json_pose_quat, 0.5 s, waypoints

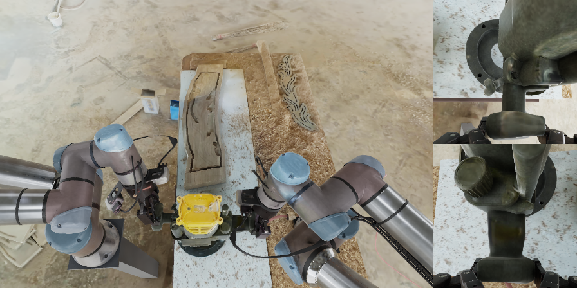R 14 -142 165, -13 16 -98, 99 -2 -13, 63. L 47 155 172, -37 -21 -91, -93 0 38, 60. Camera -188 -8 990, 51 -3 -86, -5 -100 1
{"right": {"position": [0.014, -0.142, 0.165], "rotation": [0.101, -0.713, -0.694, -0.008], "gripper": 0.063}, "left": {"position": [0.047, 0.155, 0.172], "rotation": [0.208, 0.704, -0.676, -0.062], "gripper": 0.060}}

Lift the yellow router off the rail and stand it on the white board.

{"right": {"position": [-0.005, -0.141, 0.127], "rotation": [0.103, -0.713, -0.694, -0.009], "gripper": 0.023}, "left": {"position": [0.030, 0.152, 0.139], "rotation": [0.212, 0.703, -0.676, -0.058], "gripper": 0.020}}
